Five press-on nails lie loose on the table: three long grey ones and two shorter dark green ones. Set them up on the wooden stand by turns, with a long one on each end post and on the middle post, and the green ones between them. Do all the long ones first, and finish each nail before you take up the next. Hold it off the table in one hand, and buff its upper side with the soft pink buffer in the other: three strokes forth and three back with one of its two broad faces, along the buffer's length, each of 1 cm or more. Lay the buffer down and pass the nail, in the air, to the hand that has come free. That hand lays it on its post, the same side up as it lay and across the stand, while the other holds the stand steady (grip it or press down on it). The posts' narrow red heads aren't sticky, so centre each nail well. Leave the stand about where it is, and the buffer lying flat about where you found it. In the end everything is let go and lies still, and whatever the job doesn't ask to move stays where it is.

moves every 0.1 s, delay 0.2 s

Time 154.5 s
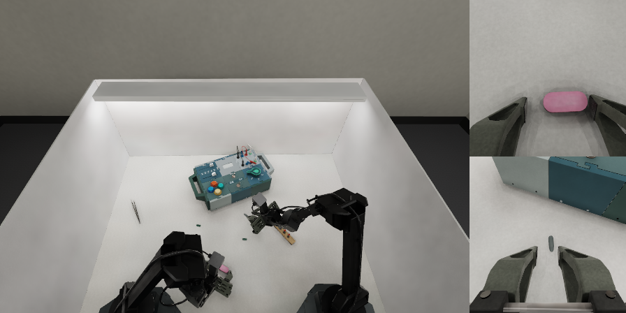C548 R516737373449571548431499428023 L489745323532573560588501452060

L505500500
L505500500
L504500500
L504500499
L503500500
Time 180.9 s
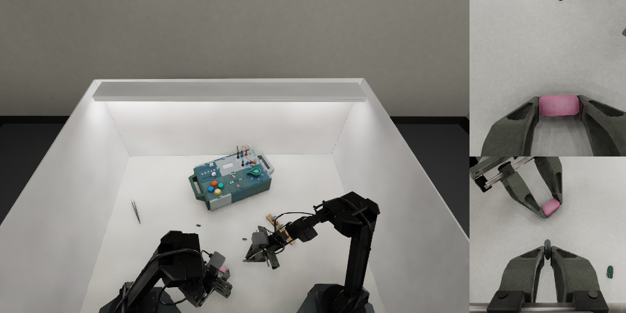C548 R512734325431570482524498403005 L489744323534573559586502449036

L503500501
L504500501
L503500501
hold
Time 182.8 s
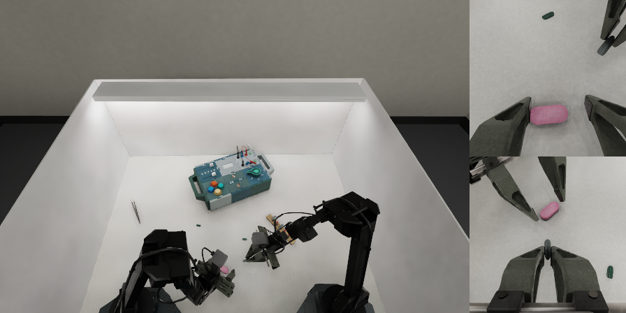C548 R512734325431570482524498403005 L494738323543570557580499441047

L511497499506530493485
L510498498505530493492
L514498497504530492500
L516498498504529492500
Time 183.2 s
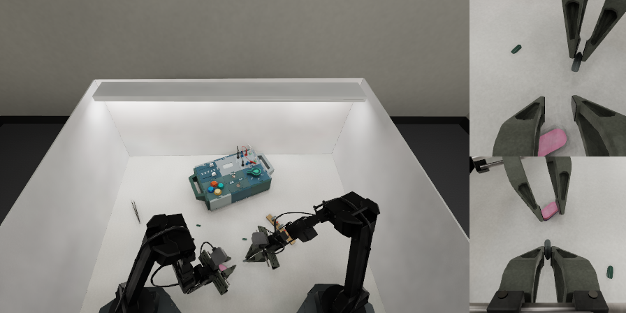C548 R512734325431570482524498403005 L499735325567560544555500416023

L518499500503519494500
L517499502501510497500
L512499500501505499500
L505500499
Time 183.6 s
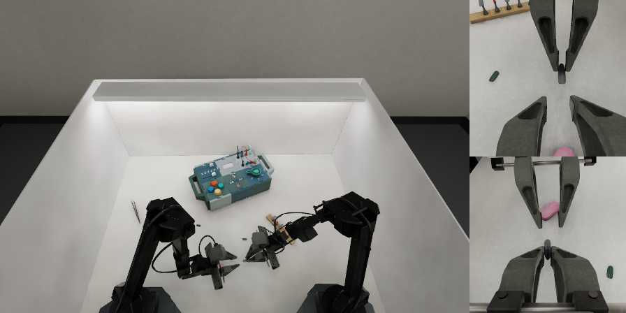C548 R512734325431570482524498403005 L504735325580553527532500405021

L502500499
hold
hold
hold
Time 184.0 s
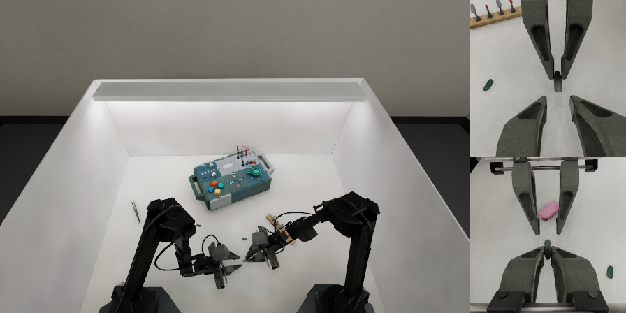C548 R512734325431570482524498403005 L506734325582553524527501404021

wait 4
L503500500
L506499502
L506501501500501500500
L507501501
L506500502499501500500
L506501500
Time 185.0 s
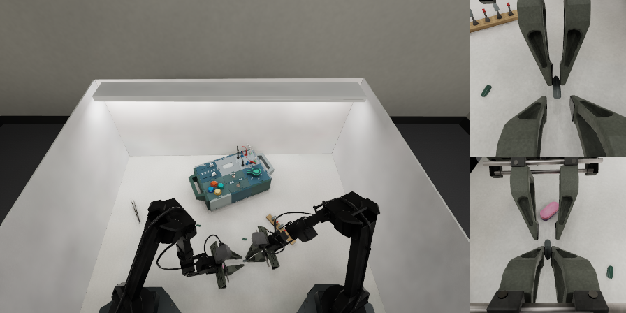C548 R512734325431570482524498403005 L508734325582552523526502404021

L504501500
L503500501
L502500501
L501500501
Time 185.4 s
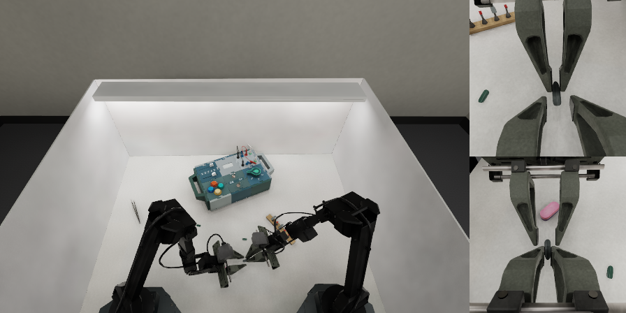C548 R512734325431570482524498403005 L510735326582553522525501403021

L501500501500500500479
L501500500500500500479
L501499500500500500493
hold
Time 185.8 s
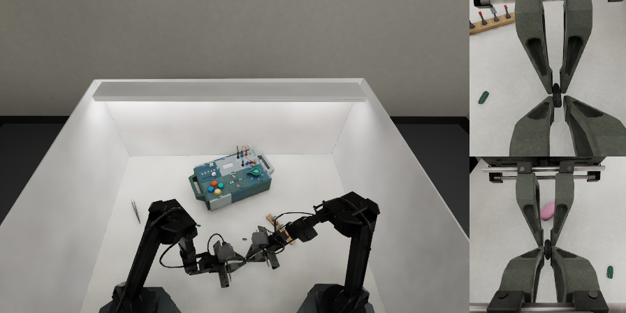C548 R512734325431570482524498403005 L511735326582553522525501403007

hold
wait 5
R499499500500500500514
R500500500500500500514
R500499501500500500510
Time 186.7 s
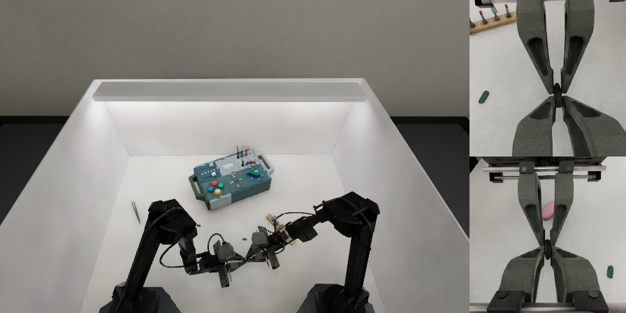C548 R512734325431570482524498403006 L511735326582553522525501403005

L499499502
L499499503
L499500502
L499500502
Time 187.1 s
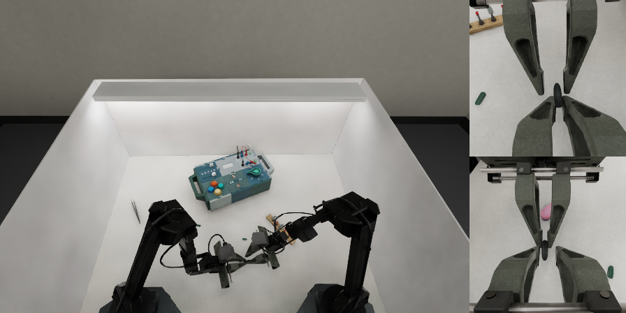C548 R512734325431570481524498403017 L511735325582553521524501403005

R510495503 L498499502
R519491506 L498496502
R536493512500509502495 L512494511500495499496
R548497514499518503495 L526493519500492500496
R560503517499527505492 L546491528500488500496
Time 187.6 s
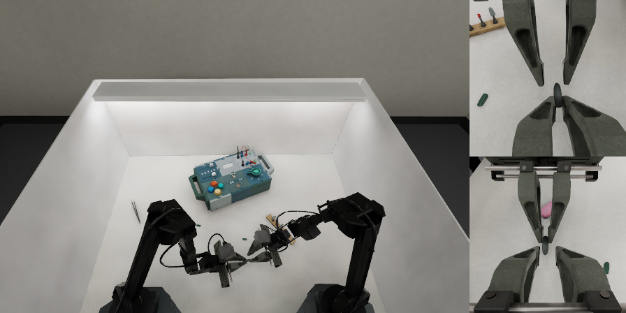C548 R516732327431570482524499403016 L511734326582552522525501403005

R565507520499532507494 L559490534500485500496
R565507522499535508491 L568491536500483499496
R562507523498535508495 L571492535499483499496
R553505520499531508500 L566499530499485500496
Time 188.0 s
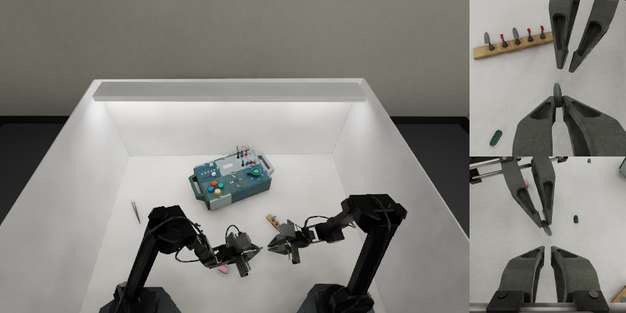C548 R535732336424565507492502400002 L527731338578552535540501408005

R545504518500528507500 L560503525499487501496
R531510511499520505500 L545509519499490500496
R520515506499514504500 L534513513499493500496
R508518500499507503500 L522515508499497500496
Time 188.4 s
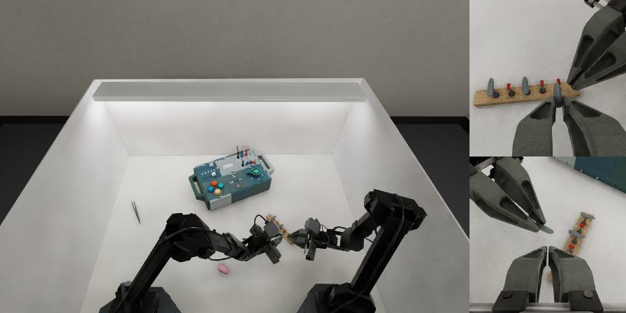C548 R553733346427559534459501409000 L546729348571552547555501416005

R503519499499503502500 L514514505
R501513498 L508508502
R501507497 L505504500
R501503498 L504499501
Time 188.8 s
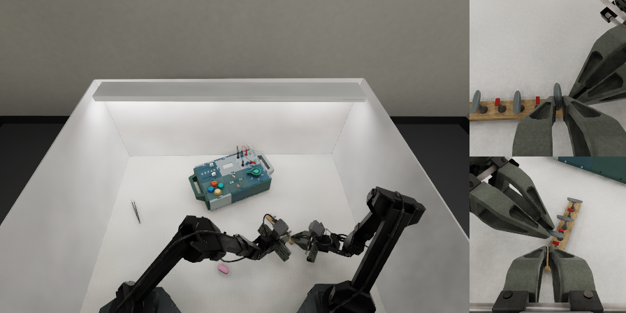C548 R557739348429557542449499414000 L555735352568553550560500420005

R500502497 L504500500
R500502497 L503500500
R500502497 L503501499
R500502497 L503500499
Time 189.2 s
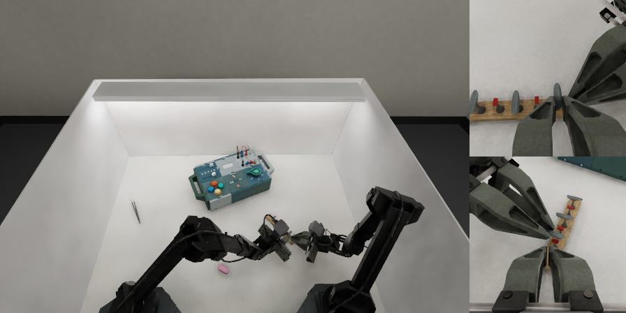C548 R557739348429556542449499414000 L555735352568553550559500419005

R500501498
R499501498
hold
hold
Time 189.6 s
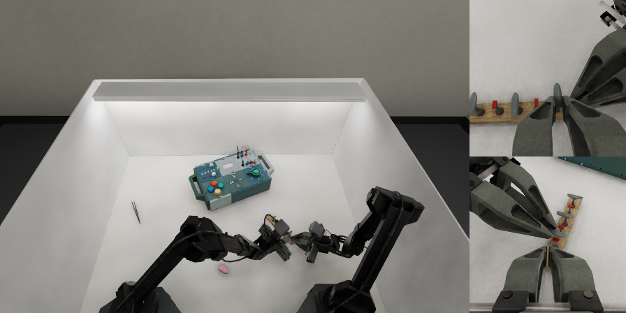C548 R557740348429556542449499414000 L556735353568553550559500419005

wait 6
R501502500
R502504500
R503505501
R504506501
R503505503
R503505503
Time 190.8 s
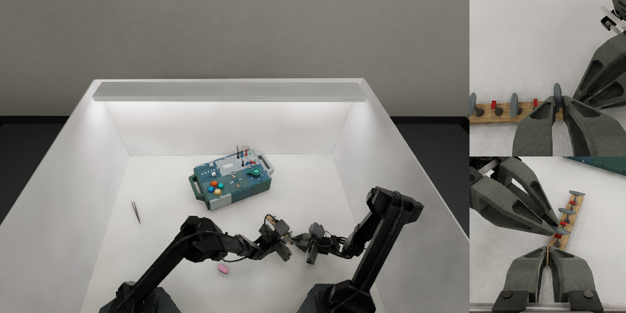C548 R557741347429557541449498414000 L556735353569553550559500419005

R502504503
R502504503
R502504503
R502504504
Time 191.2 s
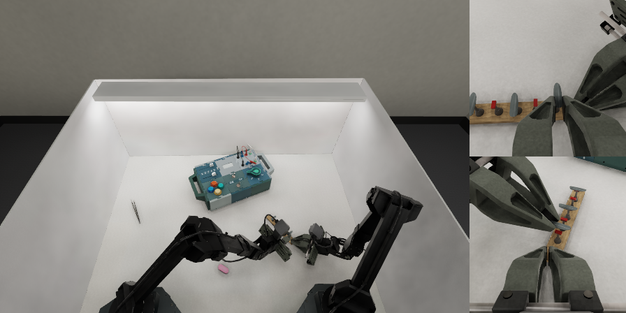C548 R558743347429557541449498414000 L556735353569553550559500419005

R500500500
R500500500
hold
hold
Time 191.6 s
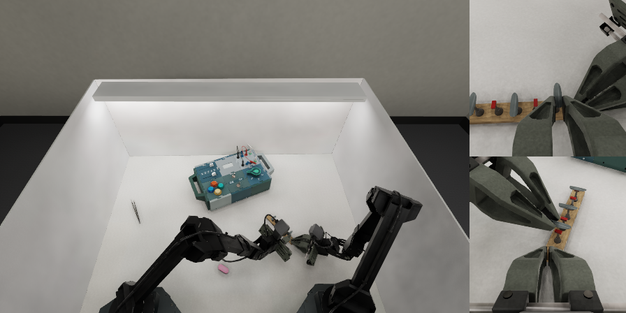C548 R558743347428556542449498414000 L556735353569553550559500419005

R501502501
R500502501
R501502501
R501502501
R501502501
R501502501
R501502501
R501502500
R500502500
hold
R501502500
R501502500
R501502500
hold
R501502501
R500502500 L499502500
L500504499
R501502500 L500506499
R501502500 L500507499
R501502500 L500507499
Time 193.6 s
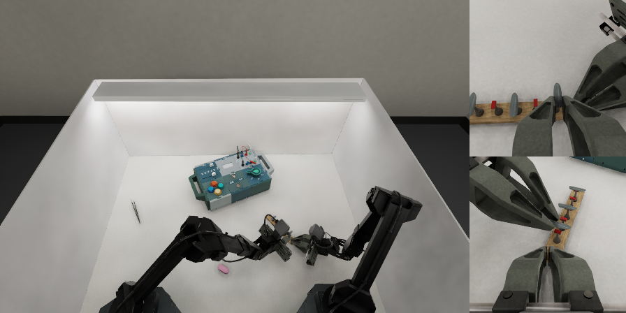C548 R558743347428556542449499414000 L556735353569553550559500419005

R501502501 L500505499
L500504499
R500502500 L500503499
R501502500 L500502499
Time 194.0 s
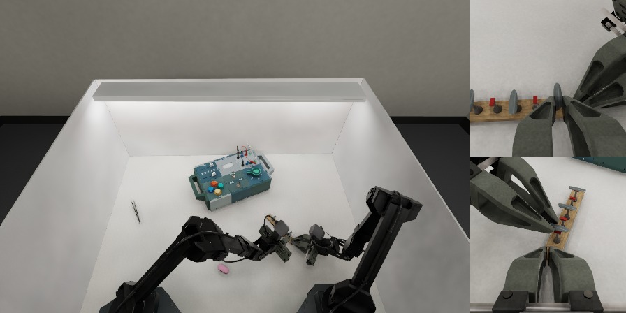C548 R558743347428556542449499414000 L556737353568553550559500419005

R500502500 L500503499
R500502500 L500503499
R501502501 L500502499
hold
R501502500
R501502500
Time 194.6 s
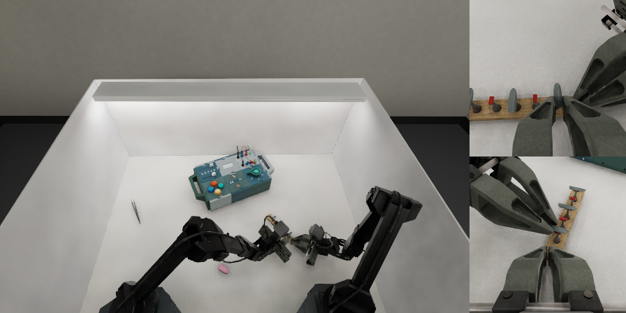C548 R558743347428556542449499414000 L556737352569553550559500419005

R500502500
R500502500
R501502501
R501502501
R500502500
L500500501
R501502500 L499501502
R500502500 L499501503
R500502500 L499501502
R501502500 L498502501
R501502501
R501502500
R501502500
